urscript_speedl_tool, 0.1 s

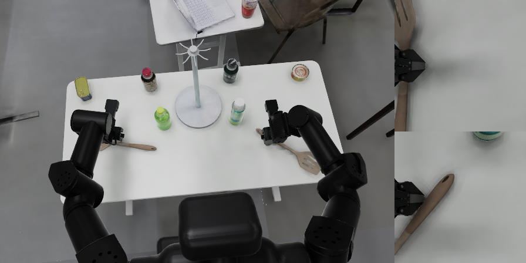R 287 1250 422, -1 100 3, 99 0 10, 0. L -356 1251 439, 1 99 13, 100 0 -10, 0. Camera 1269, -1 94 35, 100 1 0

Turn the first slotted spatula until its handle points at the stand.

speedl(in_tool([0.004, -0.001, -0.002, 0.00, 0.00, 0.00]), a=5) # right
rq_move(255) # right
speedl(in_tool([-0.036, -0.006, -0.005, -0.02, -0.13, -0.23]), a=5) # left
rq_move(255) # left
